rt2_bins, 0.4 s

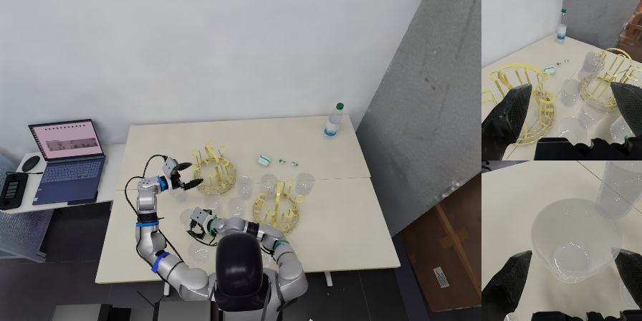R 284 190 73, 38 75 -55, 89 -46 -1, 81. L 386 152 289, 45 -85 -27, -86 -49 12, 81. Camera -129 -6 1128, 55 -1 -83, -6 -100 -3

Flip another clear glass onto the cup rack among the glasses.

0 133 137 121 128 128 128 0 124 109 126 102 143 110 0
